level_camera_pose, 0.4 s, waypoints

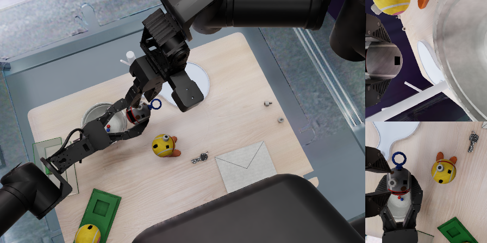R -108 688 237, -29 95 -12, -78 -31 -54, 34. L -123 773 229, 78 30 55, -44 -38 82, 56. Camera 904, 0 97 25, 100 0 0
R473672309471595488422469446034 L469693307578530555456462582056

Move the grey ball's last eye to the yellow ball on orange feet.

R471680308473596489420472447034 L470693307578530555456462582040
